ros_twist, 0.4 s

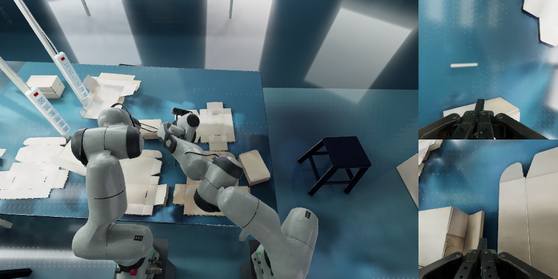R 707 223 48, 45 43 -79, 12 -90 -42, 0. L 696 480 44, 50 3 -87, 87 7 50, 0. Camera -138 -7 1170, 56 0 -83, 1 -100 1

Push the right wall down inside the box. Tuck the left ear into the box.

right_twist: {linear: {x: -0.001, y: 0.000, z: -0.032}, angular: {x: 0.00, y: 0.00, z: 0.00}}
right_gripper: {position: 0.000}
left_twist: {linear: {x: 0.000, y: 0.000, z: 0.000}, angular: {x: 0.00, y: 0.00, z: 0.00}}
left_gripper: {position: 0.000}
